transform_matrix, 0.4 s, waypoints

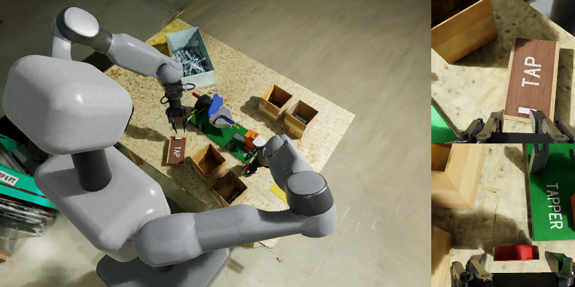R 471 -166 30, 1 34 -94, 100 -2 0, 74. L 409 162 81, -24 -31 -92, -72 69 -4, 35. Camera -47 -406 1143, 41 33 -85, 63 -77 0
right matrix: 0.018 1.000 0.008 0.471 0.941 -0.020 0.338 -0.166 0.338 0.002 -0.941 0.030; gripper: 0.074
left matrix: -0.652 -0.720 -0.238 0.409 -0.653 0.693 -0.306 0.162 0.385 -0.044 -0.922 0.081; gripper: 0.035

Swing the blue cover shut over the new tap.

right matrix: 0.017 1.000 0.008 0.471 0.941 -0.019 0.338 -0.166 0.339 0.002 -0.941 0.030; gripper: 0.076
left matrix: -0.279 -0.946 -0.167 0.491 -0.644 0.313 -0.698 0.161 0.712 -0.087 -0.697 0.133; gripper: 0.036
